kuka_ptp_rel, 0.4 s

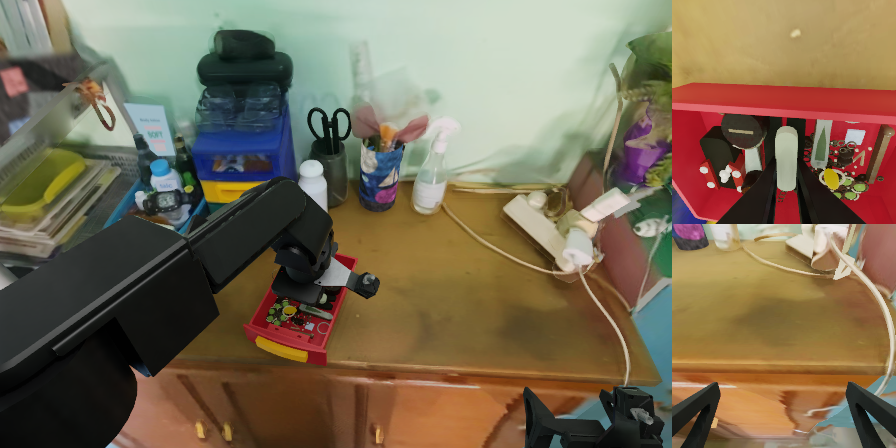R joints 3 5 -2 -113 -6 -1 43, 437 -240 14, 92 -2 -39, -2 -100 0, 99. L joints 79 -13 -86 44 30 -71 -44, 593 118 26, 17 4 -98, -94 32 -15, 14. Camera 240 63 550, 69 2 -72, 2 -100 -1

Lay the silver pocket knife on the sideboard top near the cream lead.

L: PTP_REL {A1 1.69, A2 -0.37, A3 0.34, A4 0.68, A5 4.27, A6 -1.28, A7 -3.98}
L: GRIP(0.0)
